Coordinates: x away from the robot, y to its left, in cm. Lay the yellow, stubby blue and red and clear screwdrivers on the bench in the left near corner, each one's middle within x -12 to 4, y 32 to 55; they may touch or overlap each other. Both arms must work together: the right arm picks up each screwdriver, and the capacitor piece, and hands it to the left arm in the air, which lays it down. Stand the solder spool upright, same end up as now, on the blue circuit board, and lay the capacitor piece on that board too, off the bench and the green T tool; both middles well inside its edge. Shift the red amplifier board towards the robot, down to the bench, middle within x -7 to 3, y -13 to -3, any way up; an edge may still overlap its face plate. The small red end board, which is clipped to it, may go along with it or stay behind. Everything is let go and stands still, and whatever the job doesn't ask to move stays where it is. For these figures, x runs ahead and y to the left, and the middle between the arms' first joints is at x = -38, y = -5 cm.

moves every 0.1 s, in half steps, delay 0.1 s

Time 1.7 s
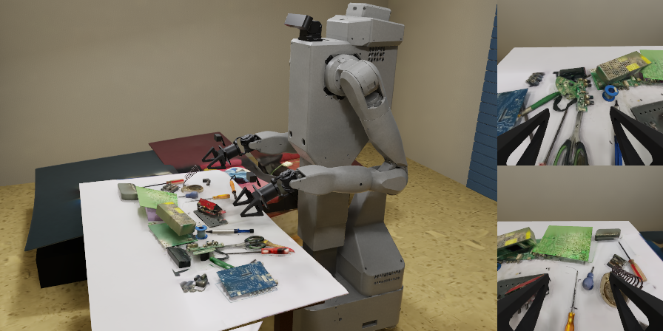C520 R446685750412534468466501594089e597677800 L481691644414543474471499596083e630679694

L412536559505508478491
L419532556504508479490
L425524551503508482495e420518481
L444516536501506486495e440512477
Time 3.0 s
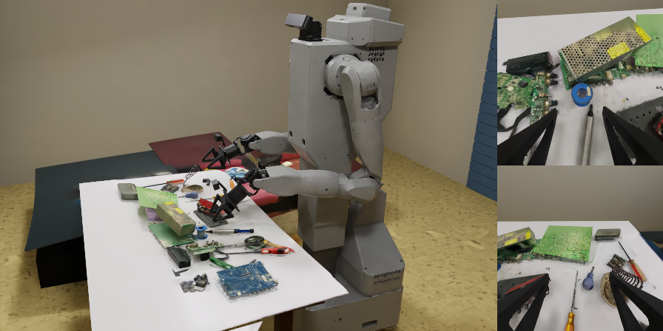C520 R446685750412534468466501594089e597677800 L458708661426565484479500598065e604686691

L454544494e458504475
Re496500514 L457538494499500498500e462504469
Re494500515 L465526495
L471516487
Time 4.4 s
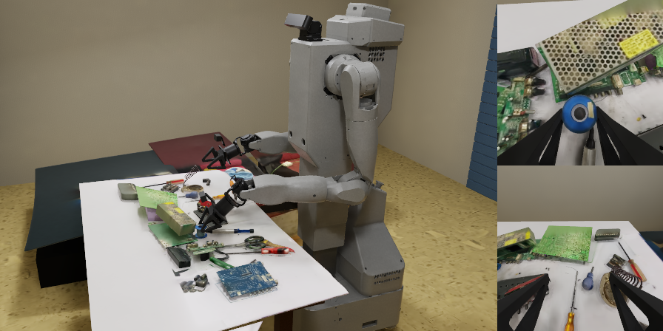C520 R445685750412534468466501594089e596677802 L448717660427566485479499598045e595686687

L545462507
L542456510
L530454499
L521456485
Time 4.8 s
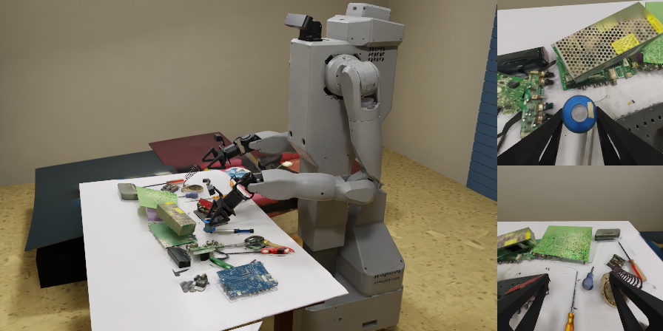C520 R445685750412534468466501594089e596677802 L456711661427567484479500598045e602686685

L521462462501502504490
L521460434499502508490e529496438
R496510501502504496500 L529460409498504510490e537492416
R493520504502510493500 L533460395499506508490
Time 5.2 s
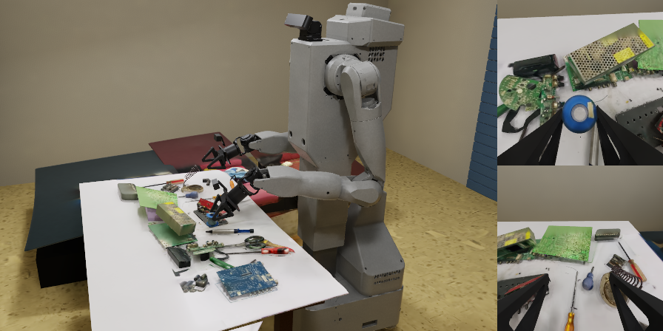C520 R445685750412534469467501594089e596677801 L459703654425565487480497598045e606685679

R488530502504514489492 L542462378499504508490
R486532499503516487492e483512470 L547466374501504507490
R482534500503518485487e478514466 L552476375504506505490
R480538504503518482492 L556482369504506502490e555460390
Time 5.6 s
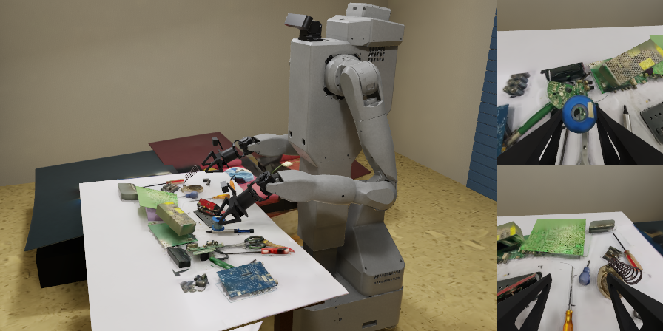C520 R444692751412542478476500597079e594679796 L467695630421560491484494598045e614682662

R479542506504520479485 L560496368503506500490e558450388
R483544501501522479490 L565510364503508497490e561444391
R484540500499520480487e469512458 L570524368503506495490e557442402
R487536500499518480493e466510474 L569528366501504494490
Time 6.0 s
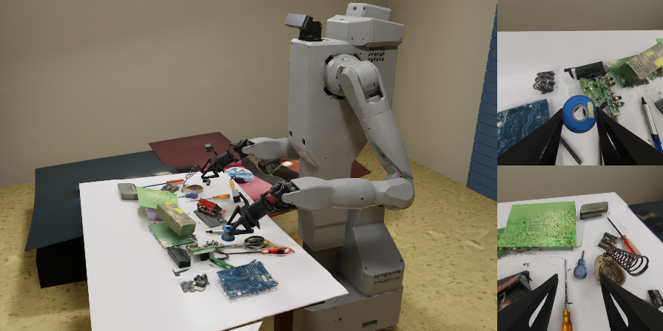C520 R441700753417555492491500600060e590681787 L478694606420559497488489599045e623674644

R488528504502512483492 L556526398502506496490
R490522503501512486500 L545526416502504496490
R493520498498510488495e477506491 L535520438503504497490
R495518494497508490500e477506506 L529518450e515468462
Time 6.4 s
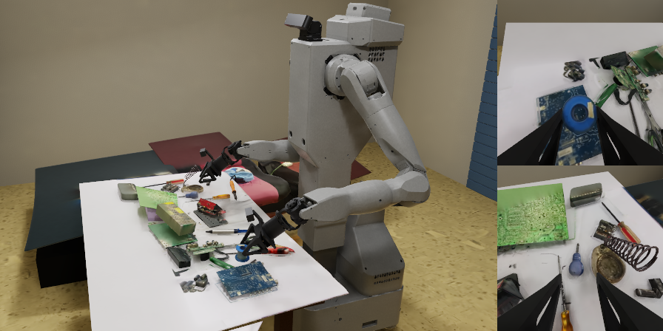C520 R439706754423564501501500600051e585683782 L488699585421562499490488599045e630666631

R494508499 L517510473e513478474
R495502509 L508502488
hold
L498500504
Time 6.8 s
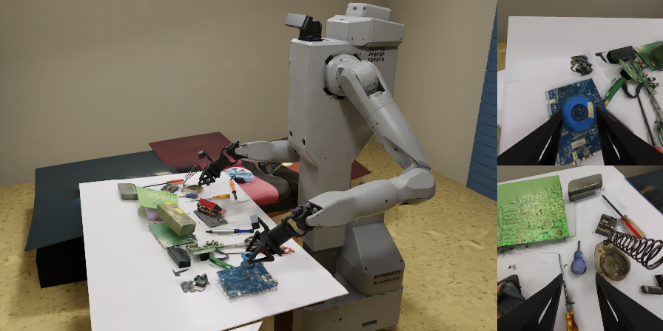C520 R438708753425566501503501600048e582683783 L492701579422563500490488599045e632662627

L498500504
L498498504
hold
hold
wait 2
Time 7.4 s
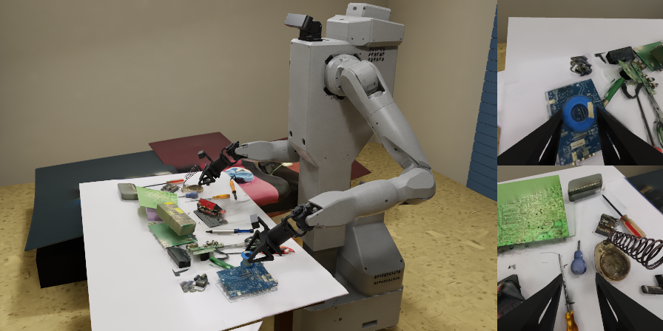C520 R438708753425567501503501600048e582683783 L492701580422562500491488599045e632662627

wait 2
R490518500 L487512503
R483536501 L471524506
R474552503502498499500e465508539 L459532507
R470556504e460508549 L456536500
R467550507 L464534494499500498490
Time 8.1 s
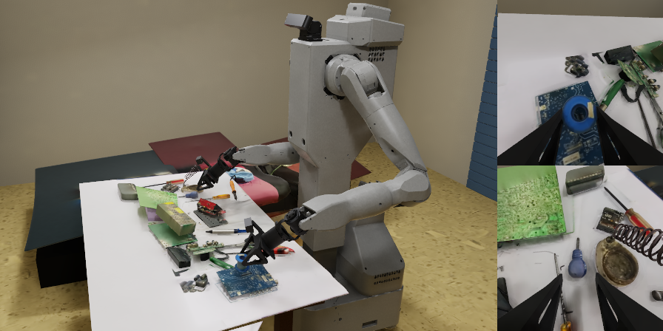C520 R436716753426568501502501600048e579684785 L487706582422562502492487599045e628664627

R473542504 L471534493
R482532497 L481526492
R488526495e483502517 L486522493
R492512496498498501475e488500517 L493512495500500500521
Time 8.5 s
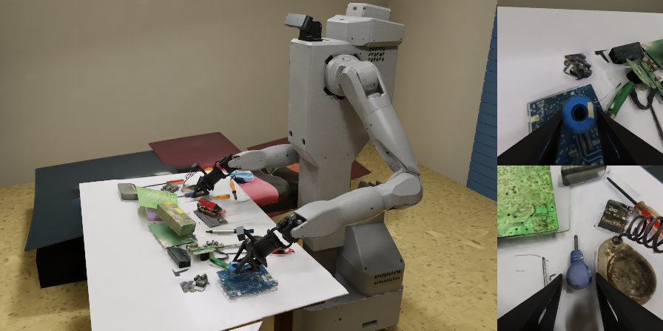C520 R431725755426568502502500600048e574685789 L482713582422563502492487599045e622666627

R494502499500498503475 L497504497500500500521
R498500501500500500487 L500500497500500500516
R502502499500500500488
R502500499500500500488
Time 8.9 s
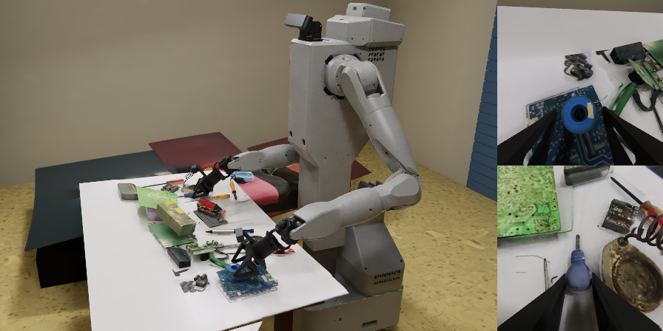C520 R430725754426567500501500600037e572685791 L481713582422562502492487599065e621667627

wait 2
R504476499 L510488500
R507454499 L518474500
R507442489498496501490 L524466501
R506450482497490503490 L528470503
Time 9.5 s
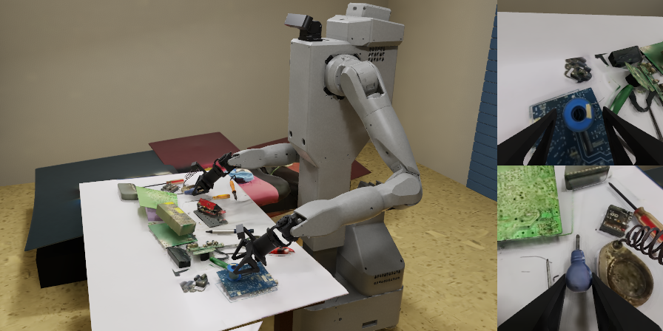C520 R430720754426567501501499600037e572685792 L481709582421561501492487599065e622666627

R508460462498480501490e487498547 L521478516499506498500
R508462450500472503490e475496567 L513480528499510498500
R505458439501462507490 L502482547497520500500
R501454435501458507490 L495484561497526500500e512472467
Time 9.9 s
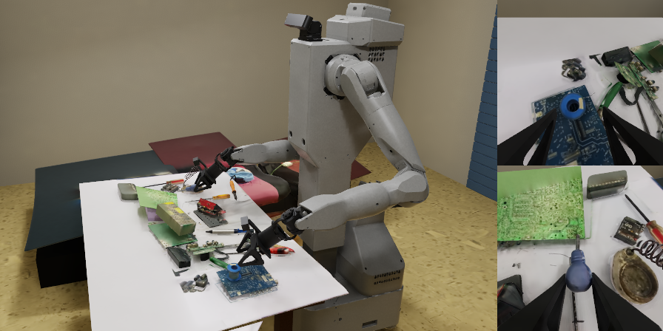C520 R433713745426566488486501599037e570684799 L485704585421562505496488599065e627664626

R503456428501454507490 L489490579496534498500
R508458421499452506490 L486488587494538499500
R518468421499450506490e419478584 L486484597493544501494
R522474423501450504490e411472583 L490480604493548501494
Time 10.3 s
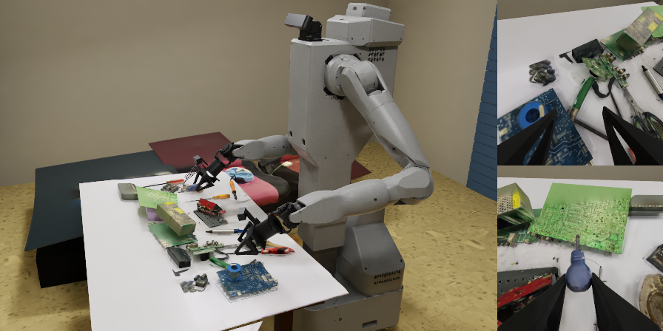C520 R436706729432564465455501589037e559682813 L483704603426563523521489597064e628659619

R530482416501444504490e401468578 L492474604493548501493
R533484411501440504490 L497474601491546502500
R538486423501442504490 L504474603491548502495
R541488436503444503490 L511474605494548502500
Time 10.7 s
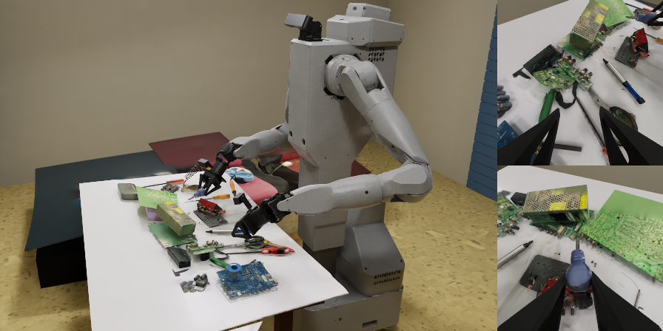C520 R446704710451563440424502565037e543677825 L483700626437564544552492585055e625653612

R552486450503444503490 L517468597493548504495
R555482457503444503490 L522464593493548504500
R562480468504444505490e408448536 L533464591493548504500
R565476472504444505490e411450527 L539462589494548505500
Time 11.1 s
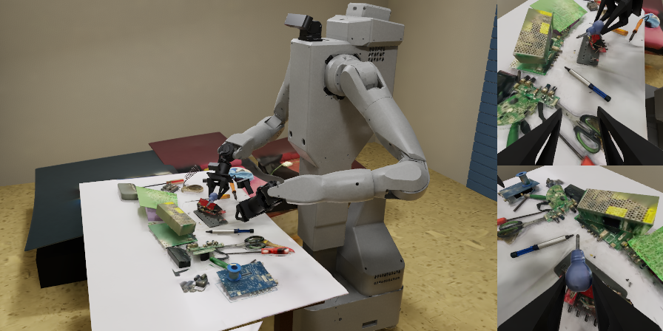C520 R460704698479564426404503529037e526670832 L488696647455565561578496562050e620649606

R568474478504442505490 L531468591495542504500
R569472480504444505490 L520476594494534502500
R560470485501452504490 L498482587495522504500
R557472487500458503490 L489486581500514503500
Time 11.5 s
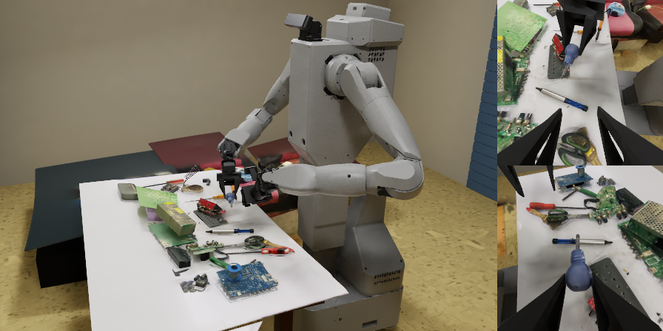C520 R477701694509566425401502489037e512662835 L494691666472567569592499538050e615648604

R545480492503466503490 L483492561501506502495
R539486494503472503490 L483498545501502502495
R516486495500486503490 L491500523
R503490497 L496500508
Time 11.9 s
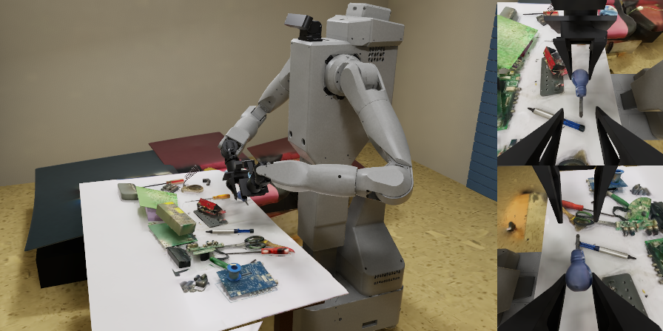C520 R487699692525567430406501467037e505659834 L492690677475566571594500534045e610654607

R497496500
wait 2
L499520508499496498500
L498536523499494498500
L496542537500494500500
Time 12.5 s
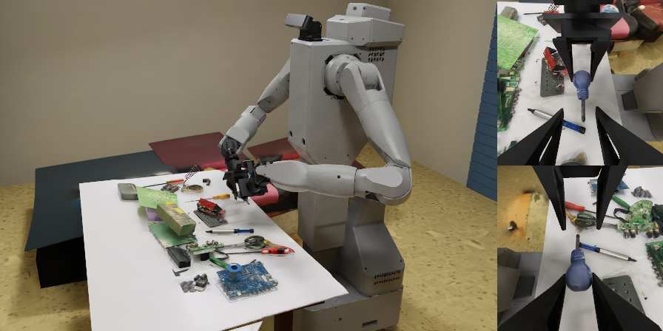C520 R487698692526567430406501466037e505658834 L491691678474567569594501535045e609655608

L493536545
L493524539
L490512529
L491504515501498502466
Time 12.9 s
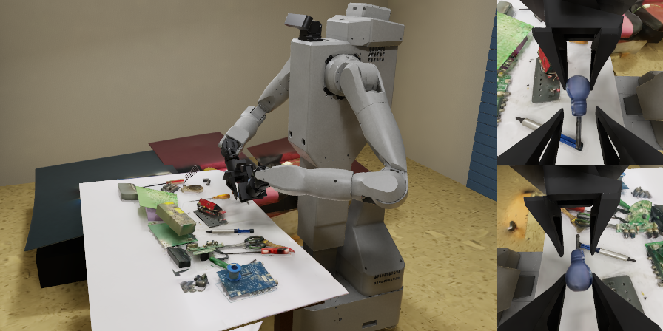C520 R487698692526567430406501466037e505658834 L490698686473567569593500536045e608659613

L495502504500498500466
L498500501500498500480
L500500500500498500486
L501502502500500500486
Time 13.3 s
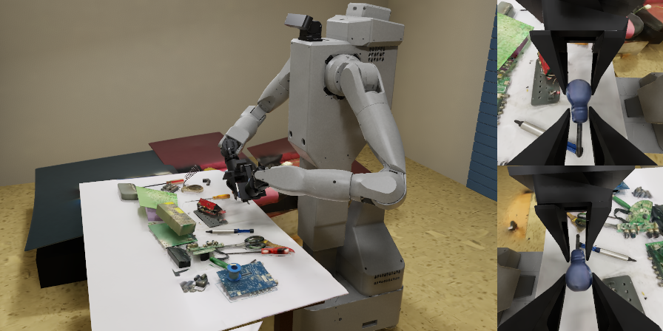C520 R487698692526567431406501466037e505658834 L490698687472566569593500537026e608660614

L500502500500500500486
R500500500500500500522
R500500503500500500522
R494494518500500500516 L506500482
R490490532 L514500463
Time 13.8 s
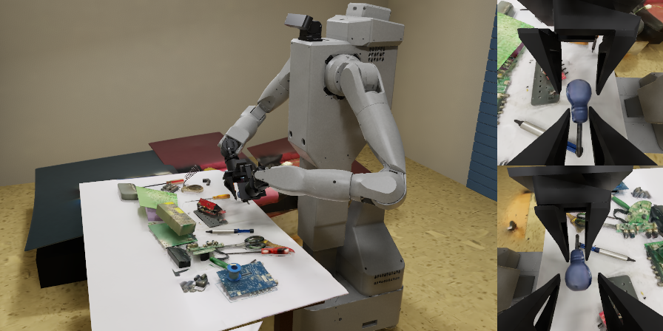C520 R487697692526567430406500466056e505658835 L490698687472567569593500537026e608660614

R484490547499502498500 L520498445500496500490
R485494554499506498500 L528504433499492498490
R489506550499516496500 L529506440500484497490
R493516545499522496500 L528508449500478497490
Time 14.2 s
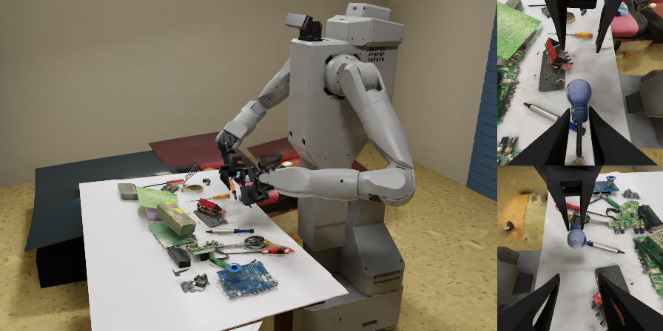C520 R482693700522566428405498470057e506654841 L492698675468567567591501542026e614655610

R498524538496526495500 L528506459502476499490
R501526536495530494500 L528508462502476499490
R504528536495532494500 L530510460503478497490
R504526533496532495500 L530510458500478497490
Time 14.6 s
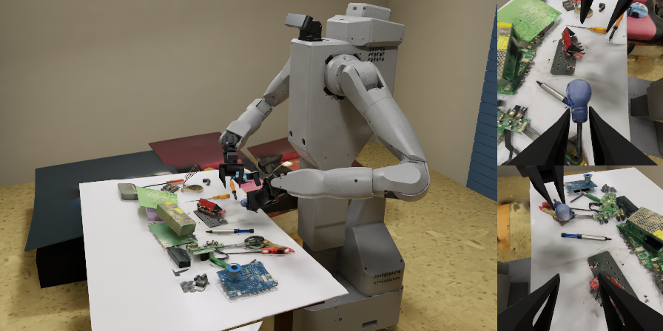C520 R477695706506563422400498491057e514653849 L495698665456566561582501558026e625651609

R504522530496532495500 L530510452500480497490
R503520529498534494500 L534512454502482499490
R504518530499536496495e573518513 L538516451502484499490
R507518528501536494495e578524506 L539518450502486499490
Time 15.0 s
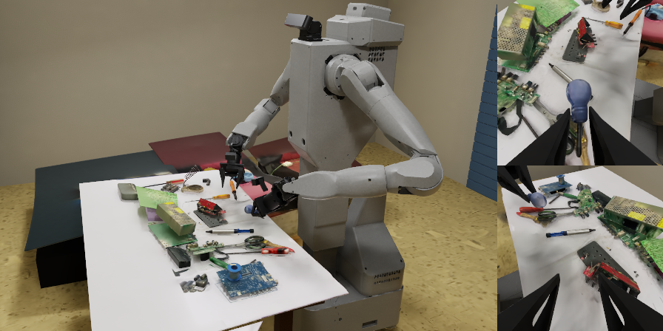C520 R473697712486560421401498516056e525654853 L500700654448567553572501569026e634646609

R509516524501542494495 L542518447504488499490e548474508
R515516521499542493500 L541518443503490500490e546474509
R517516524499542493500 L546524442502490499490
R515518531501542492500 L548524448503492497490
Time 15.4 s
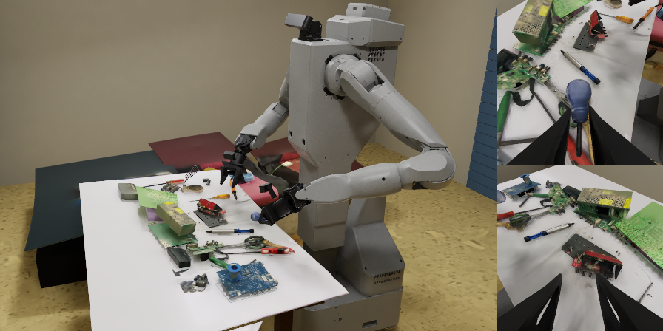C520 R470698718463561430411497545051e539658853 L506702643443566549566502575026e643641610

R514520540501542492500 L552522447503492497490
R518524544501542492500 L553522444502492499490
R522530555502542490495 L557522446500494497490
R522532559501542489495 L560526451500496497490
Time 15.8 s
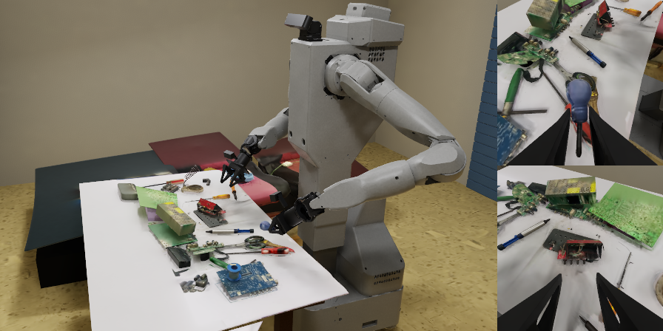C520 R469701728444563446429498571050e556663850 L515705631440566545561501579026e651635611

R522534568501546489500 L563524448502496499490
R523538569503548487500 L565524447502496499490e542494533
R526536564501542489500e587504470 L564526452502496496490e540506542
R524534558498536488500e577502471 L560526459503494497490
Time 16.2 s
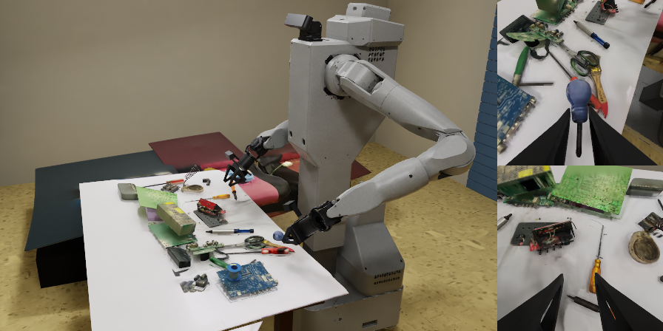C520 R470706743433567468456498590046e574665845 L526709619439567543559502581026e658630614

R518526550500528490500 L550520467
R514524545499526493500 L543514470e524516539
R517518517498514494500 L524506485e515522534
R514512501 L505502496
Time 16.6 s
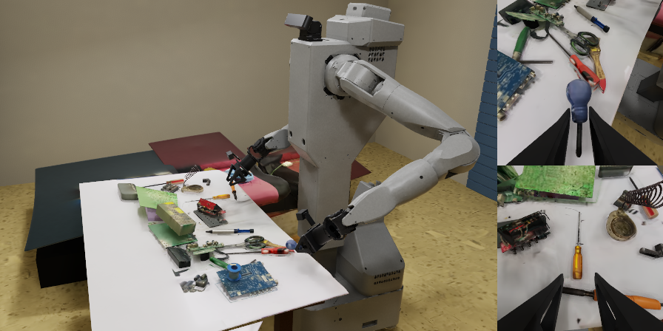C520 R472709753431570482474499597046e584666841 L536713612440568543558500582026e663631620

R507506496 L499500506
R506504498 L497494503
R506504498 L496494501
R506506498 L496494501
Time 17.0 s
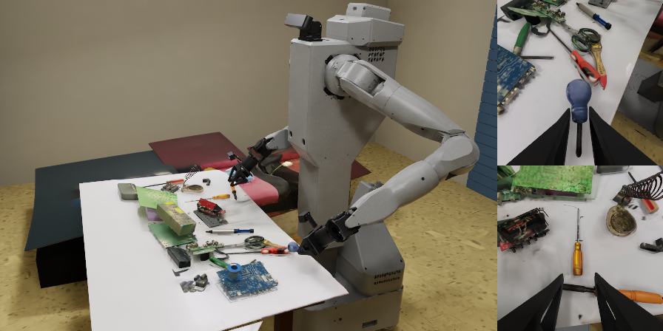C520 R473710753431570482475500597046e586666840 L537714612440568542557499582026e664634623

R503504497 L497496500
hold
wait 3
R495518497502498496500 L500514500
R488534495502498490500 L500526500
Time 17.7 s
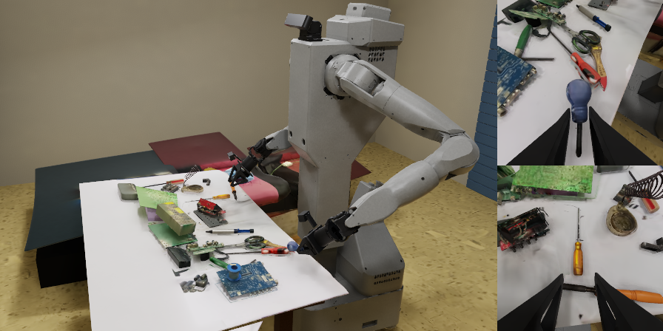C520 R473711753432571482475500597046e586666839 L536713612439567543557500582026e663634623

R477546493503498487500 L500536500e492538528
R470546488503500487500 L502542499e492544535
R472544492502500493500e477524469 L497538500
R477538491 L500532503
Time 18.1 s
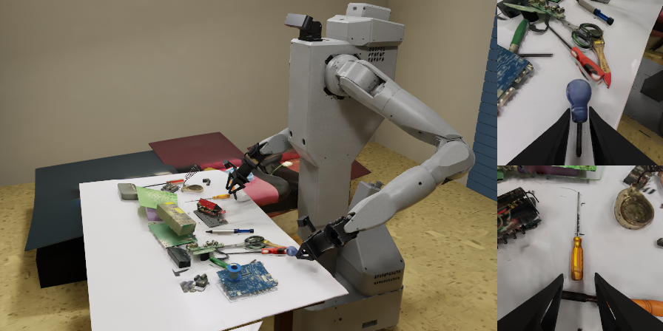C520 R470720752439577483474500597046e582669836 L536719612439567543558500582026e662639626

R484528493 L500524497
R487522497 L502520496e496524521
R489508496500500500464 L500512497497498500518e499520521
R493504501501500502464 L501508502500498500518
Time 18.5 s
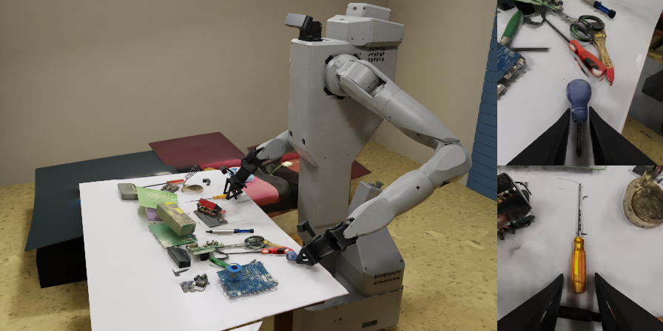C520 R467725751439578483474501597039e580671833 L536723612439567543558500582027e660642627

R497502503503500500477 L503506503500498500515
R498502504503500500488 L503504500
R498502504503500500488 L504504502
R501502504503500500488 L503504500
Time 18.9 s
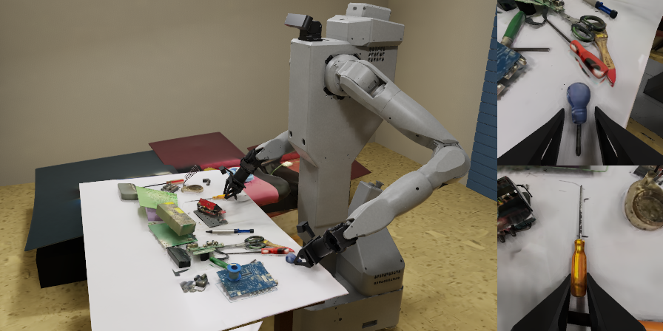C520 R467725750439577483474501597022e579672833 L535723612439566542557500582043e660644629

R500502503
R511480507 L506490498
R522458508 L509476495
R524448498497498500490 L511468494
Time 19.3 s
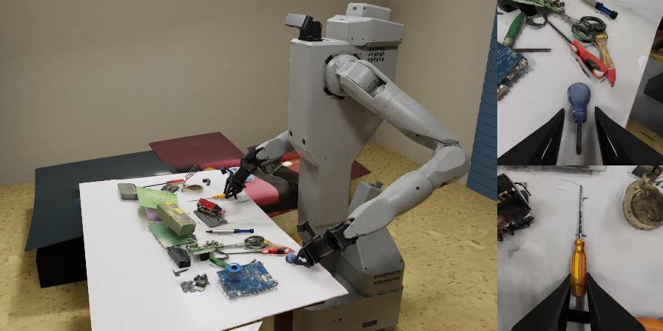C520 R468724751439578484474499597022e580672833 L536722612438566542557501582043e661643629

R519450492496496501490 L512470498e511504520
R504456473497486505490 L502474506502504499500e503514523
R492454455496476508490 L492478512503504500500
R478454435496466511490 L477482526505510503500
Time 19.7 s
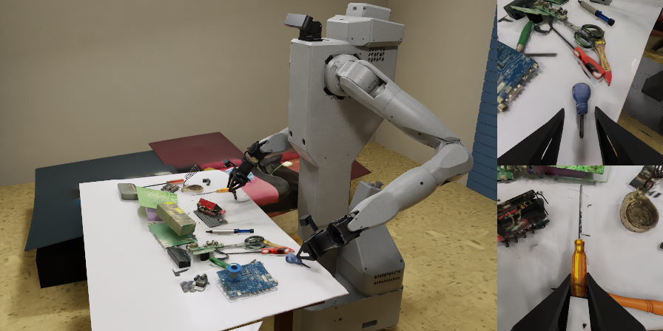C520 R471717749440578480468500595022e580670836 L537716610439567542557501582043e663643631

R466450427493464514490e395494539 L466480528504512505500
R465452425493460514490e377488546 L454478530505514506500e469530497
R466458427495454512490 L448478532505514506500e463534496
R472468435496454511490 L441478535504514507500
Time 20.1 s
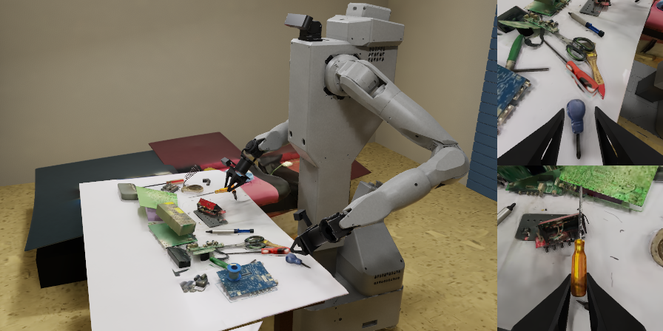C520 R469710733445573460444502583022e563668843 L531713616441564550564499577043e659646630

R479476440496454511490 L442480542505516506500
R490484446496454508490e389466529 L444472546505518506500
R492488452497456505490e392464523 L442468542504518507500
R493486457499458506490 L443462547504518507500
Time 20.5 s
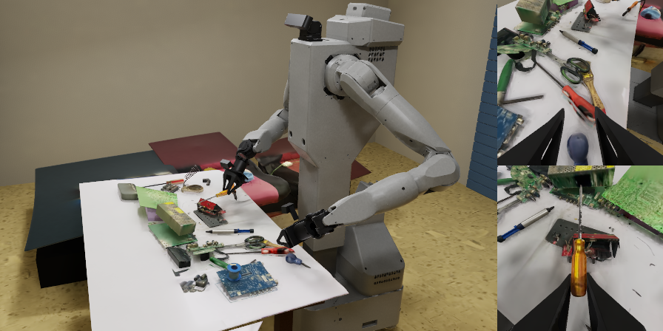C520 R470708721459570442420503560022e543664848 L521709626445559558572499569043e651651627

R493482457499458506490 L445458550505518506500
R501478458498460504490 L449456555504518505500
R507476458500462503490 L452456555504518505500
R508476460501464504490 L456458557503518503500
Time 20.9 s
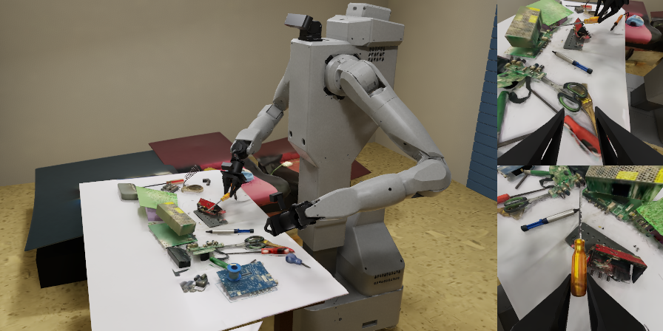C520 R472708712477571433406502534022e527659848 L511702636450556567580500560043e642654623

R510476458503464503490 L457462555503518503500
R510474461503466503490e428478481 L462464557501518502500
R512472461503466503490e428478479 L463466556500518503500
R514470463503464503490 L468470559498518501500
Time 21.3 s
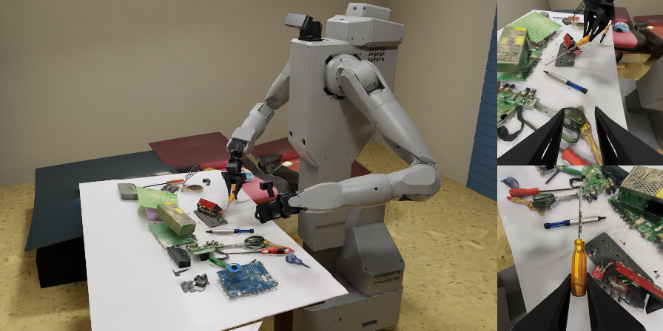C520 R478706705495573431400502509022e515656845 L504696648458553574587499549043e634657621

R512468461503464503490 L471476562498518501500
R514468460504466505490 L472480570498516501500
R516468456504468505490 L467484573498514501500
R520470458503470503490 L467490576500510500500
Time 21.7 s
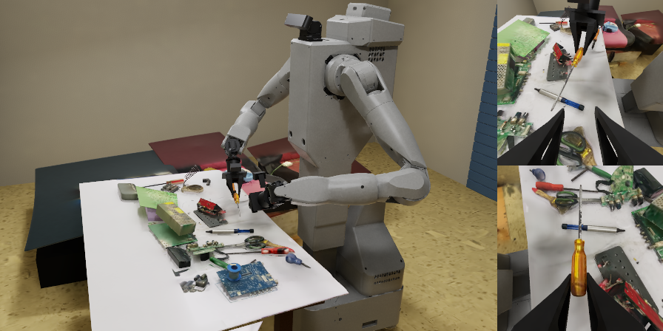C520 R482703700511576436401501485022e503653840 L499692661467554577592500539043e625660620

R520470461501474502490 L467492573501508502500
R514474470500478503490 L474494560
R513478474500482503490 L479498551
R507484484500490503490 L486498527
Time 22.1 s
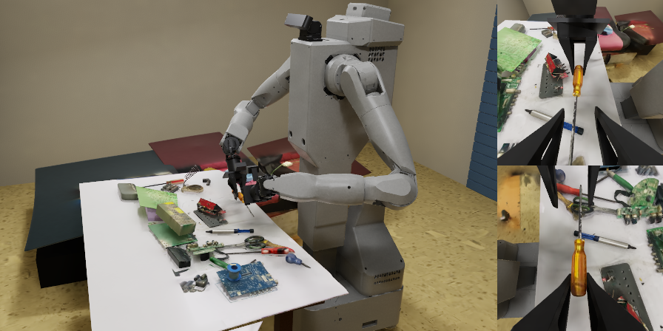C520 R486700694521578440405501469022e496652833 L494691675471554579594500534043e618665623

R504488489e485492491 L493500511
R503492495e490492498
R503492497
R503494497
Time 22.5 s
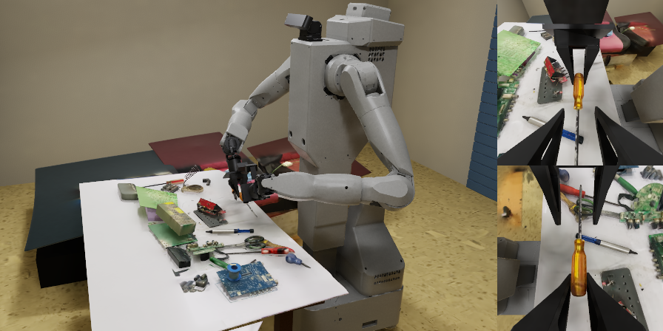C520 R487699692521578441406500466022e493651831 L493691678471553580594500534043e616666625

R502494499
R502496499
R502496499
R502496499
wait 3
